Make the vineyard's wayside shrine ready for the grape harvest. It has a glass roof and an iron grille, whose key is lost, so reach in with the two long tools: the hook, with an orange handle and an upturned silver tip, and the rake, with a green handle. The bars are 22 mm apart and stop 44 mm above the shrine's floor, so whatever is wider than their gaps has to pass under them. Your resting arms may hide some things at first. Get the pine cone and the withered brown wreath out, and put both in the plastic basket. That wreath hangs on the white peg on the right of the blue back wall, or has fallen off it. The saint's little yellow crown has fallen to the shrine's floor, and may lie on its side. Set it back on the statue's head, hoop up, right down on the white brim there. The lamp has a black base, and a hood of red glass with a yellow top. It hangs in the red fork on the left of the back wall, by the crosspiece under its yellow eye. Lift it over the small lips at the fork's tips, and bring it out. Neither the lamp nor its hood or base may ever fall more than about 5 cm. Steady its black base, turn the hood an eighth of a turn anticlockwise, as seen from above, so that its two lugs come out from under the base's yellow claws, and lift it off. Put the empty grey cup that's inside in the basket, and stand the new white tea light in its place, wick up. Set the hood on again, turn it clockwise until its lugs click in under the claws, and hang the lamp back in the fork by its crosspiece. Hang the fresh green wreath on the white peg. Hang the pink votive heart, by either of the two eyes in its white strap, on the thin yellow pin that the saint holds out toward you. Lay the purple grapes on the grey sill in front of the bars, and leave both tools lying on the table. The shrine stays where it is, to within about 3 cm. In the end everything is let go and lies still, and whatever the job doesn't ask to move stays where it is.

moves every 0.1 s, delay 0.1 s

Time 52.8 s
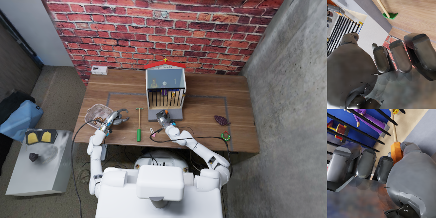C563 R512840417533544584593501463025e595793307 L440829406588540524474500596038e415801278

R501503469500483500490
R506502467500476499490
R507503466500469499490
R508491481500481499490
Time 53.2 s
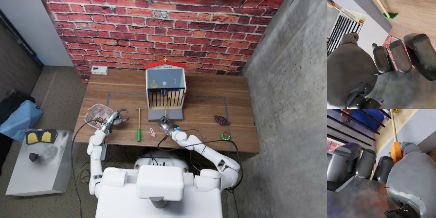C563 R511841405507544590600501492025e607786302 L440829406588540524474500596038e415801278

R507479496500495499490
R498464501
R499459502
R501454504
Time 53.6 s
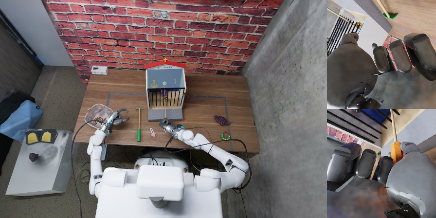C563 R513833401497544590600500503025e615778301 L440829406588540524474500596038e415801278

R500451503
R500449504
R500449504
R500450506
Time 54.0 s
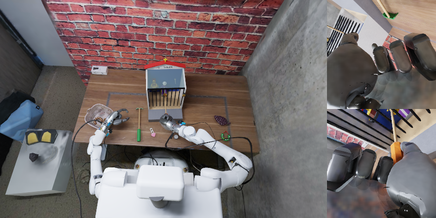C563 R513816401497545589600500503025e618772305 L440829406588540524474500596038e415801278

R501451508
R500459513
R499465518
R499480513
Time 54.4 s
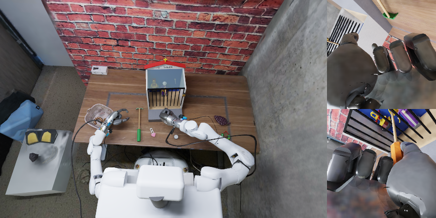C563 R513799404497544590600500503025e619767309 L440829406588540524474500596038e415801278

R499491507
hold
hold
hold
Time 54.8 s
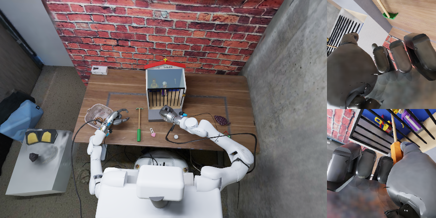C563 R513796407497543590600500503025e618766312 L440829406588540524474500596038e415801278

hold
hold
hold
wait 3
R499499511
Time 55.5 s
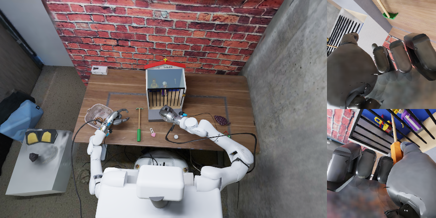C563 R513796407497543590600500503025e618766312 L440829406588540524474500596038e415801278

R498499522
R498498529
R497499528
R498502521
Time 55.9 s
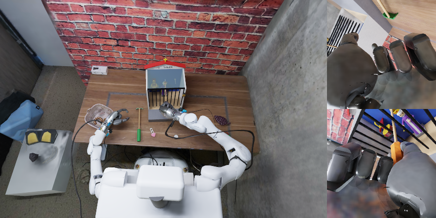C563 R512796415497544590600500503025e615766316 L440829406588540524474500596038e415801278

R499504513
R499508506
R499510502
R499512500
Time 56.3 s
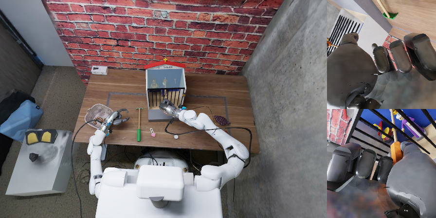C563 R512797420498543590600500502025e613767319 L440829406588540524474500596038e415801278

R499513498
R499513499
R499513499
R500510495
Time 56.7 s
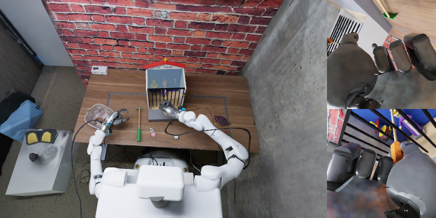C563 R512802420498543590600500502025e613769317 L440829406588540524474500596038e415801278

R501507490
R502504485
R503504483
R503505474
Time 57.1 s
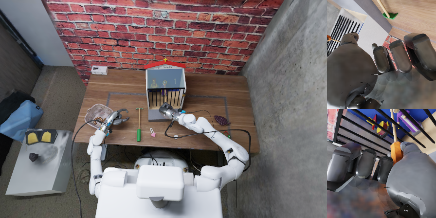C563 R512805416498544590600500503025e614770315 L440829406588540524474500596038e415801278

R504508467
R504511462
R504511461
R502507476
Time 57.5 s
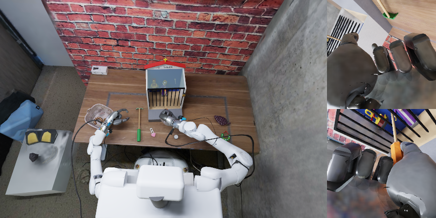C563 R513808403498543590600500503025e618770308 L440829406588540524474500596038e415801278

R501503491
hold
R502499501
R502499501
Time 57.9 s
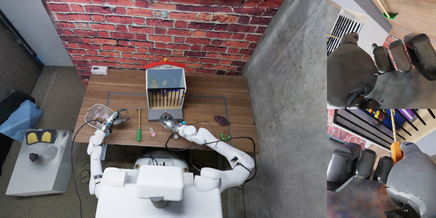C563 R513809399497544590600500503025e620769305 L440829406588540524474500596038e415801278

hold
hold
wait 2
R502502475
R505504450
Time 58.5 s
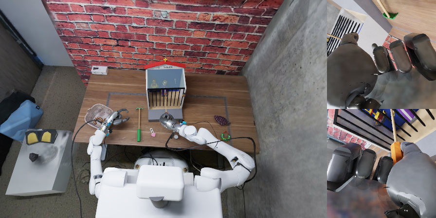C563 R514809398498543590600500502025e621768303 L440829406588540524474500596038e415801278

R508508435499500499490
R512508436498501499490
R534503454493504500490
R554499470489508500490
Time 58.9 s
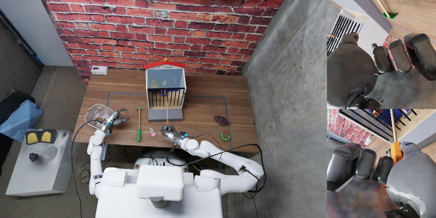C563 R517810376499545589600501501025e628761291 L440829406588540524474500596038e415801278

R567495484490510498490
R571495478487510500490e499523400
R591497472484513500490e493533382
R617498471483518499490e488528370
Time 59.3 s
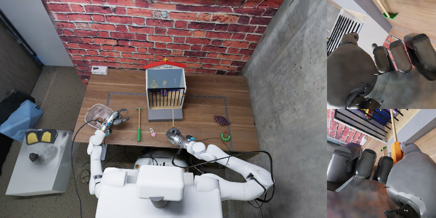C563 R526809370501551586600502498025e631753277 L440829406588540524474500596038e415801278

R640505467482521498490e483517362
R654513461481523496490e478504363
R658521455482523495490e473492370
R649526451483521495490e471481387
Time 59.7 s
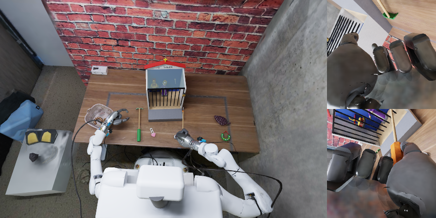C563 R548807364507561579599505488025e626761251 L440829406588540524474500596038e415801278

R625525452486517497490e472476414
R590519463491512499490
R564514471494508501490
R564515472494508501490
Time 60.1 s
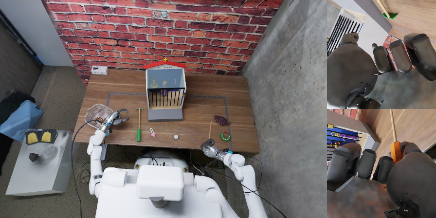C563 R586814348521571567596499470025e617755223 L440829406588540524474500596038e415801278

R563517474494508501490
R561519477493508502490
R542526492490505503490
R526532506488503504490e526495535
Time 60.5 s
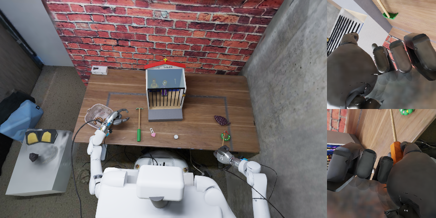C563 R612822336526578557592498460025e614750217 L440829406588540524474500596038e415801278

R507520509493500503490e519496527
R503509502497500501490
R499503498
R499502498
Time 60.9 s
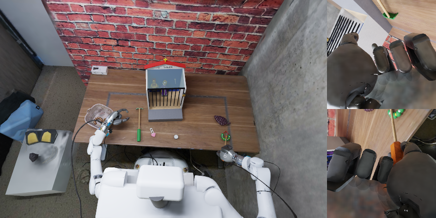C563 R616828339524583551591498460025e620749225 L440829406588540524474500596038e415801278

R498502498
R498502498
hold
hold
hold
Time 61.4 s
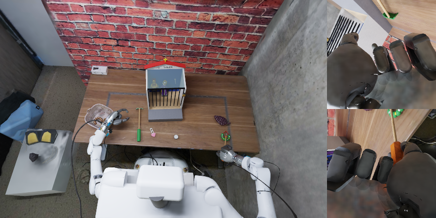C563 R616828338524583550591498460025e620749225 L440829406588540524474500596038e415801278

R502508502
R504516505499500500490
R505518508
R504516511499500500490
R505512513
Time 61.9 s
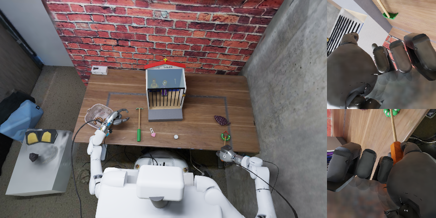C563 R617834340523584549591498460025e622750228 L440829406588540524474500596038e415801278

R505508516
R506503517e508497517
R506500518e508496518
R506501514503500499490
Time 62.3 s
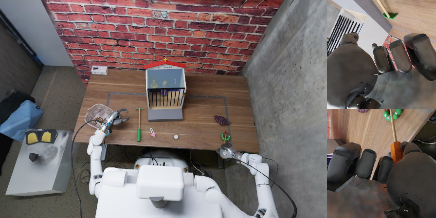C563 R619837345523584548591498460025e624751233 L440829406588540524474500596038e415801278

R505502512505500498490
R500502498511500496490
R496502486517500494490
R490498473517500495490
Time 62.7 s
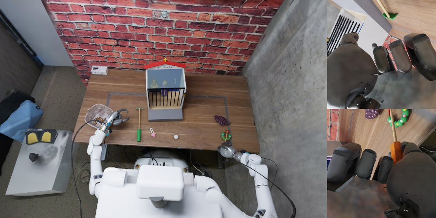C563 R621836349526579556592498460025e624752233 L440829406588540524474500596038e415801278

R488492470516500495490
R488483475514500495490
R488480480511500497490
R473482494507496498490
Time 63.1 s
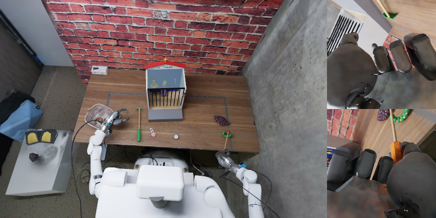C563 R616832338532560573592499460025e609751213 L440829406588540524474500596038e415801278

R458488503504492499490e500491497
R447492510503489500490
R446495511502489500490
R445496511502489500490
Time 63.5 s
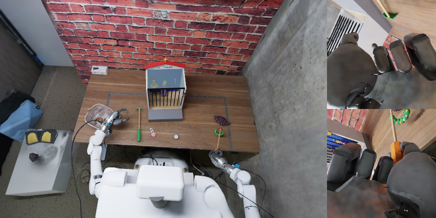C563 R601828340525556579595500470025e608749211 L440829406588540524474500596038e415801278

R445496511502489500490
R445497509502490500490
R444497508501491500490
R443498506501492500490
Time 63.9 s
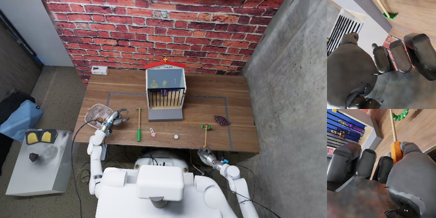C563 R580828344515555583599500483025e612751216 L440829406588540524474500596038e415801278

R443498504501493500490
R443499502501493500490
R442499501501493500490
R443499502501494501490
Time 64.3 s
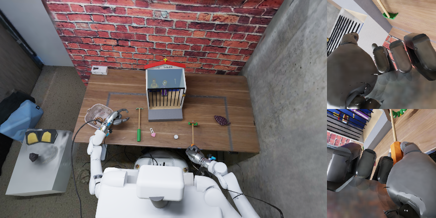C563 R559828346507554584600499492025e617755224 L440829406588540524474500596038e415801278

R444499503501494501490e514516539
R454500509501494501490e514516543
R464502513501493500490
R482500512501496500490
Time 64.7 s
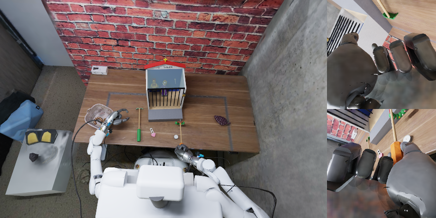C563 R540829349500554584600500500025e622761236 L440829406588540524474500596038e415801278

R494498507
R500498503
hold
hold
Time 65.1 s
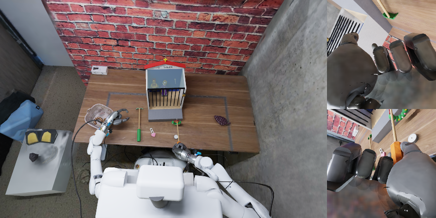C563 R537829351498554584600500502025e623763242 L440829406588540524474500596038e415801278

hold
hold
hold
hold
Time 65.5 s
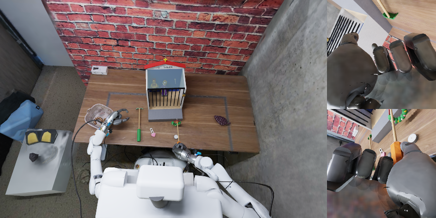C563 R537829351498554584600500502025e623763242 L440829406588540524474500596038e415801278

hold
hold
hold
hold
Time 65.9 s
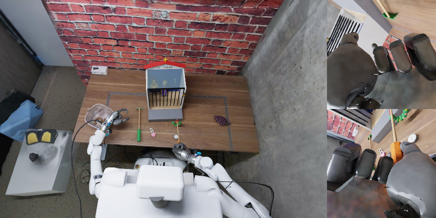C563 R537829351498554584600500502025e623763242 L440829406588540524474500596038e415801278

hold
hold
hold
hold
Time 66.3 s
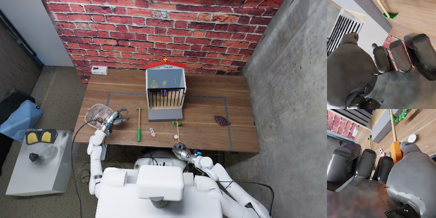C563 R537829351498554584600500502025e623763243 L440829406588540524474500596038e415801278

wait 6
R498503512498500500490
R497505525497500499490
R497505533497500499490
R496504534496499499490
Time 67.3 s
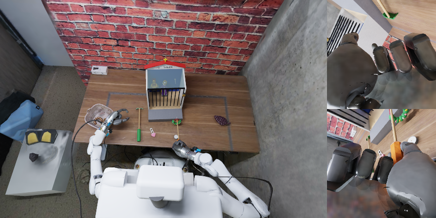C563 R537831357499557582600499502025e624766250 L440829406588540524474500596038e415801278

R496503534496499499490
R496501535
R496500535498500500490
R495501533
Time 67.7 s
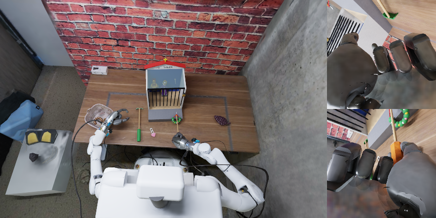C563 R537832370499561580600498502025e624772265 L440829406588540524474500596038e415801278

R494498535499500501490e493510536
R494499535498499500490e492509536
R495500537
R493499540
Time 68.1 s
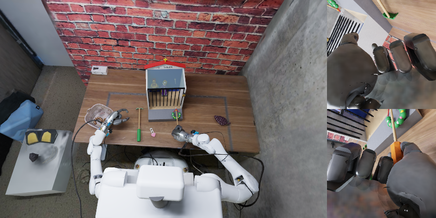C563 R536833383499563578600498502025e622776278 L440829406588540524474500596038e415801278

R492499540
R493500540
R493500540
R494500540
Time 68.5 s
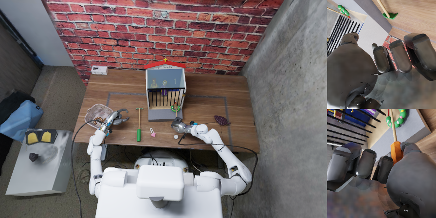C563 R535833399499563578600498503025e617780291 L440829406588540524474500596038e415801278

R494495534502500501490
R494489528503500501490
R495480512505500501490e503493506
R496473500507499501490e510491495
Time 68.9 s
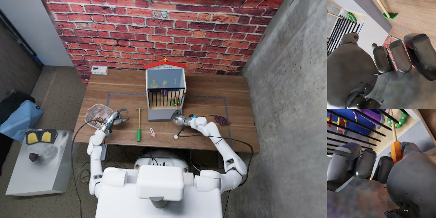C563 R534829412499560580600499502025e613781300 L440829406588540524474500596038e415801278

R498472491508499501490
R499472488509500501490
R500472488509500501490
R500473488508499501490
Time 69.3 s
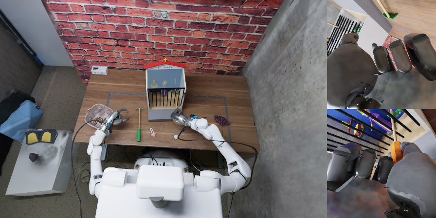C563 R534818410499550587600499502025e617778296 L440829406588540524474500596038e415801278

R500485493504499501490
R500496497
R500502498
R499502498
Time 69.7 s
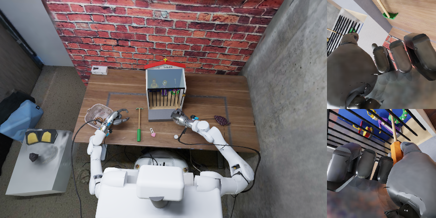C563 R534812408498545589600500502025e619777292 L440829406588540524474500596038e415801278

R499501499
hold
hold
hold
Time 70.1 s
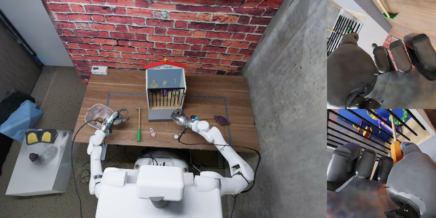C563 R534812408498545589600500502025e619777292 L440829406588540524474500596038e415801278

hold
hold
hold
hold
